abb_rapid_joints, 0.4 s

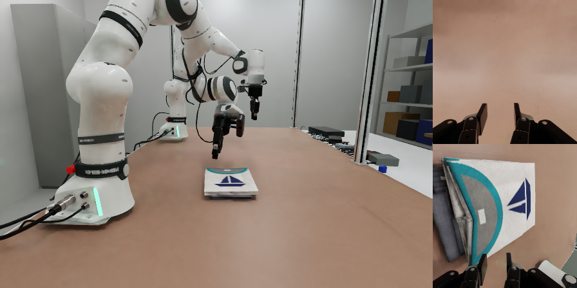R joints 46 28 10 -112 -19 95 71, 290 -230 97, -17 -69 -70, -2 -71 71, 30. L joints -14 15 -24 -113 8 127 134, 486 177 200, -1 0 -100, -7 100 0, 39. Camera 331 -1159 340, -4 98 -21, 100 4 0
T_ROB_R: MoveAbsJ [45.7,27.9,9.9,-111.9,-18.8,94.8,71.0], vmax, fine, tool0;
T_ROB_R: g_MoveTo 30.3;
T_ROB_L: MoveAbsJ [-13.6,15.2,-24.3,-113.5,8.0,127.4,134.2], vmax, fine, tool0;
T_ROB_L: g_MoveTo 39.4;

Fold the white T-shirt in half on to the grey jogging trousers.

T_ROB_R: MoveAbsJ [44.3,18.8,10.4,-114.6,-16.5,94.8,67.8], vmax, fine, tool0;
T_ROB_R: g_MoveTo 39.8;
T_ROB_L: MoveAbsJ [-13.6,15.2,-24.3,-113.4,8.0,127.4,134.2], vmax, fine, tool0;
T_ROB_L: g_MoveTo 39.9;
